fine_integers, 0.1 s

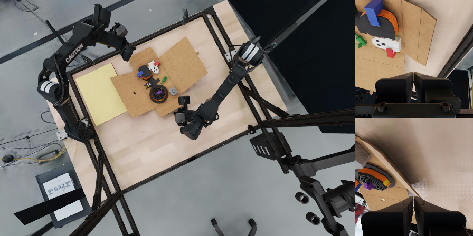R -109 -25 67, 46 52 -71, -88 36 -31, 0. L 284 28 118, -14 -61 -78, 97 9 -24, 0. Camera -201 4 871, 8 -3 -100, -43 -90 -1
-10889,-2544,6698,-14407,18878,1878,0,28443,2823,11839,17424,20793,-8401,0

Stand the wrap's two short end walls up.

-10892,-2539,6711,-14404,18878,1885,0,31051,1655,6513,17831,20149,-9404,0
